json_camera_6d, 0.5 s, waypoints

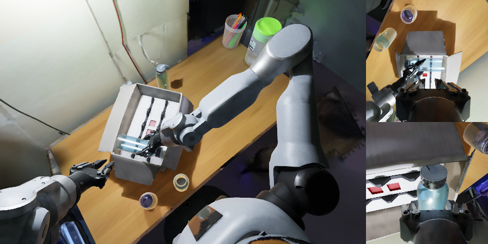R -178 105 796, -67 28 68, -24 79 -57, 65. L -224 123 571, 12 -13 98, -97 -22 9, 23. Camera 963, 0 -39 -92
{"right": {"position": [-0.178, 0.105, 0.796], "rotation": [0.698, 0.549, 0.460, -0.244, 0.786, -0.568], "gripper": 0.065}, "left": {"position": [-0.224, 0.123, 0.571], "rotation": [-0.208, 0.967, 0.149, -0.971, -0.223, 0.088], "gripper": 0.023}}

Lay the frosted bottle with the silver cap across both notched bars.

{"right": {"position": [-0.178, 0.114, 0.817], "rotation": [0.711, 0.541, 0.449, -0.240, 0.787, -0.569], "gripper": 0.024}, "left": {"position": [-0.225, 0.122, 0.571], "rotation": [-0.211, 0.966, 0.148, -0.971, -0.225, 0.086], "gripper": 0.024}}
